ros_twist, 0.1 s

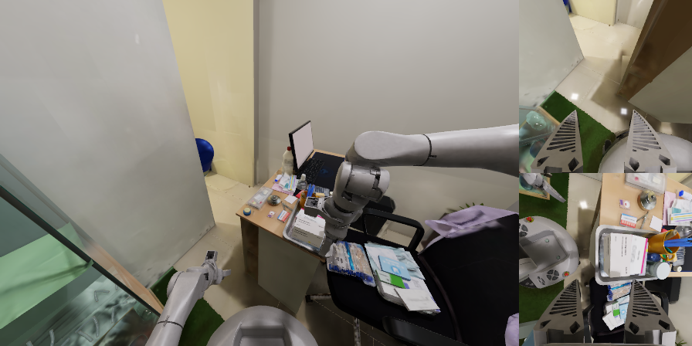R 384 -230 142, 24 -13 -96, 85 -44 28, 119. L 416 237 -217, 46 1 -89, 0 -100 -2, 119. Base. Camera 49 24 642, 84 0 -54, 0 -100 1

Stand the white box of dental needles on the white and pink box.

right_twist: {linear: {x: 0.000, y: 0.000, z: 0.000}, angular: {x: 0.00, y: 0.00, z: 0.00}}
right_gripper: {position: 0.119}
left_twist: {linear: {x: 0.000, y: 0.000, z: 0.000}, angular: {x: 0.00, y: 0.00, z: 0.00}}
left_gripper: {position: 0.119}
cmd_vel: {linear: {x: 0.044, y: 0.024}, angular: {z: -0.01}}
